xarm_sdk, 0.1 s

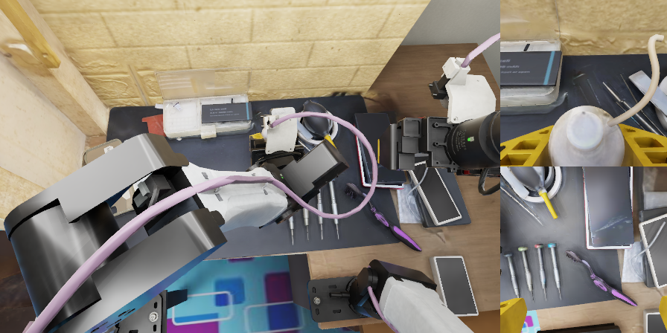R 196 -287 202, 28 -3 -96, -12 -99 -1, 93. L 319 -90 44, 86 4 -50, 5 -100 -1, 38. Camera 52 -4 570, 36 -7 -93, -8 -100 4
right.set_servo_cartesian([196.0, -287.1, 202.3, -179.7, -16.4, -6.9])
right.set_gripper_position(840)
left.set_servo_cartesian([319.3, -90.2, 43.9, -179.2, -59.7, 2.0])
left.set_gripper_position(342)

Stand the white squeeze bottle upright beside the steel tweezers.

right.set_servo_cartesian([195.9, -287.0, 202.2, -179.7, -16.3, -6.9])
right.set_gripper_position(850)
left.set_servo_cartesian([319.1, -89.9, 43.6, -179.1, -59.7, 1.9])
left.set_gripper_position(319)
